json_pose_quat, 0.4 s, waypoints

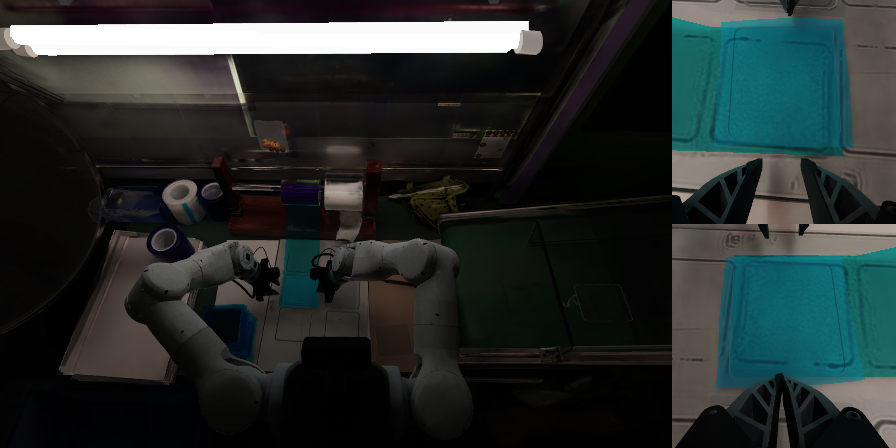R 399 76 41, -1 44 -90, 100 0 -1, 0. L 402 235 43, 1 -37 -93, -100 0 -1, 30. Camera -100 -18 1278, 53 3 -85, 3 -100 -2
{"right": {"position": [0.399, 0.076, 0.041], "rotation": [0.164, -0.690, -0.687, -0.158], "gripper": 0.000}, "left": {"position": [0.402, 0.235, 0.043], "rotation": [0.132, 0.695, -0.693, 0.137], "gripper": 0.030}}

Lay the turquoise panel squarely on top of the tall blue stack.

{"right": {"position": [0.402, 0.076, 0.029], "rotation": [0.160, -0.682, -0.696, -0.157]}, "left": {"position": [0.399, 0.238, 0.028], "rotation": [0.135, 0.699, -0.690, 0.134]}}
